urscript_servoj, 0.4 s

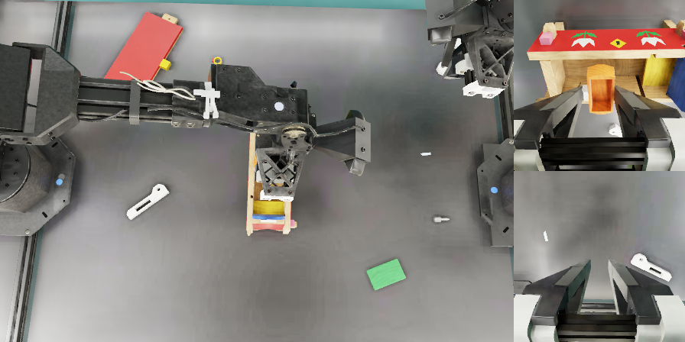R joints -49 -22 39 10 65 -53, 175 -270 152, -1 21 -98, 100 1 -1, 17. L joints 3 27 -14 0 83 3, 21 7 111, -1 11 -99, -100 0 1, 29. Camera -173 14 812, 25 2 -97, 3 -100 -1
servoj([-0.8542, -0.3809, 0.6796, 0.1792, 1.1422, -0.9250]) # right
rq_move(183) # right
servoj([0.0437, 0.4672, -0.2404, -0.0050, 1.4503, 0.0485]) # left
rq_move(133) # left

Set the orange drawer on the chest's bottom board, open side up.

rq_move(179) # right
servoj([0.0435, 0.5207, -0.3016, -0.0035, 1.5223, 0.0476]) # left
rq_move(255) # left
